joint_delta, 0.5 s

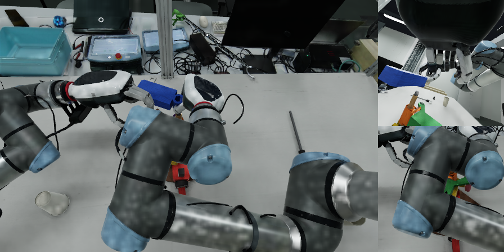R joints 28 -23 88 -274 -44 -49, 597 -53 298, 30 64 -71, 91 -42 0, 38, tips -29 110 191, -30 162 193, -52 159 185, -19 106 114, -62 116 85. L joints -52 -119 -92 -42 116 66, 498 62 359, -82 -52 -24, -30 75 -60, 58, tips -66 -94 181, -64 -170 185, -84 -159 173, -37 -102 119, -79 -117 77. Camera 186 -29 844, 50 -7 -86, -6 -100 5

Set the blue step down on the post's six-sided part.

R498496495506502501462t500500500i500499500m500500500r500500500 L500500500500500500503t500500500i500500500r500500500
